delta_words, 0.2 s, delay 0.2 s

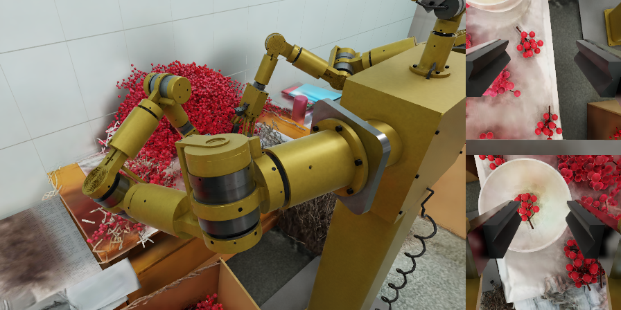R 8 671 965, -36 91 -19, -45 1 89, 45. L -60 671 814, 34 91 23, 54 1 -84, 64. Camera 767, 0 60 80, 100 0 0

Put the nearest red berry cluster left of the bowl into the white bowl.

R right 56 up 4 away 141 tipnear 1 cw 26 tipright 3 open 1 L right 0 tipaway 0 open 1
